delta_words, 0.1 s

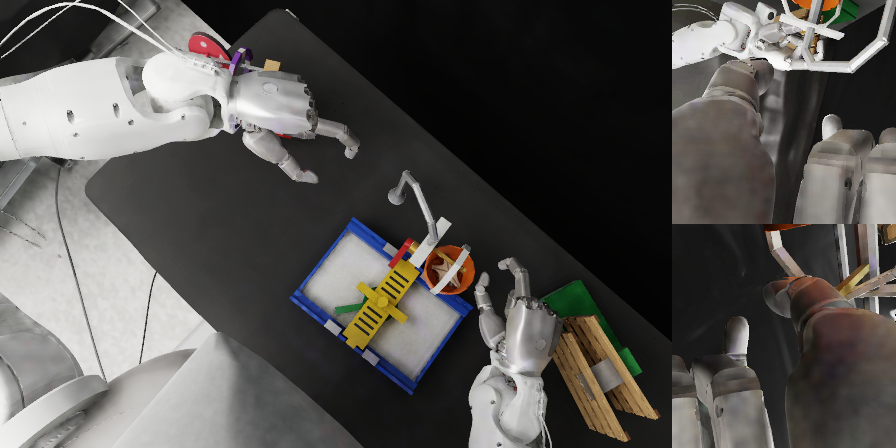R 263 829 100, -26 43 87, -71 53 -47, 23, tips -41 -83 194, -37 -111 193, -19 -80 96, 0 -82 92, 20 -87 81. L -12 686 239, 53 74 -42, 81 -31 49, 51, tips -48 71 199, -46 131 200, -17 78 100, 1 80 93, 21 83 84. Camera 998, 0 98 21, 100 0 0

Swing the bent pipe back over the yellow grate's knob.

R right 1 down 1 near 1 tipaway 0 open 3t500500500i500500500l500500500 L right 0 open 1t500500500i500500500r500500500
